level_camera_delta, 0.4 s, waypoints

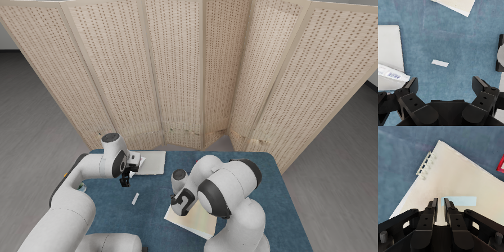R -50 1118 423, 0 100 0, 98 0 21, 12. L -318 854 439, 0 100 -3, 1 -3 -100, 85. Camera 1161, 0 72 70, 100 0 0

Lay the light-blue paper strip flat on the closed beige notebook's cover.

R499456500500500501529
